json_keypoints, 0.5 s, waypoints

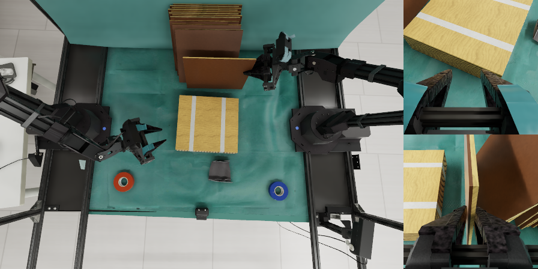R 186 -160 151, 6 89 -44, 100 -6 0, 7. L -47 146 114, 34 -79 -50, -92 -39 -2, 37. Camera -162 16 794, 17 -2 -98, 0 -100 2
{"right": {"points": [179.4, -267.1, 204.6, 172.7, -158.9, 151.4, 199.5, -160.6, 151.4]}, "left": {"points": [-88.2, 240.6, 174.4, -73.0, 134.5, 113.5, -20.8, 156.6, 114.3]}}

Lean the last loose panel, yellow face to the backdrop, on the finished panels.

{"right": {"points": [251.0, -270.3, 197.0, 234.4, -160.3, 150.8, 253.5, -161.8, 144.9]}, "left": {"points": [-88.2, 240.7, 174.4, -73.6, 134.3, 113.4, -20.4, 156.8, 114.3]}}
